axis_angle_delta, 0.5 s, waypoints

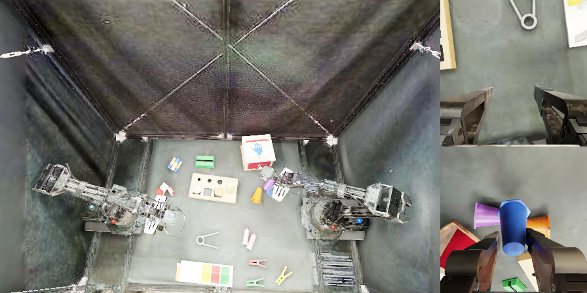R 115 -237 107, 12 23 -97, -89 45 -1, 31. L -49 240 150, -6 -33 -94, -98 21 -1, 53. Camera -231 -4 1239, 44 2 -90, 3 -100 -1

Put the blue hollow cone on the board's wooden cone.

right position: 1.4 19.2 8.8; rotation: 0.01 0.01 1.00 25.1; gripper: 0.0
left position: 0.0 0.0 0.0; rotation: 0.98 -0.05 -0.19 0.1
